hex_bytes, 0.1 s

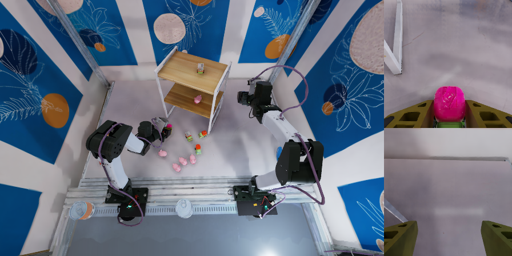R 283 639 572, -2 51 86, 100 0 3, 57. L -153 821 478, 57 43 70, 78 -1 -63, 25. Camera 850, -1 87 50, 100 1 0

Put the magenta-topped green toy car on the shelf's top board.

80080080080080080062E84B8087A37EB7BD7DCF15
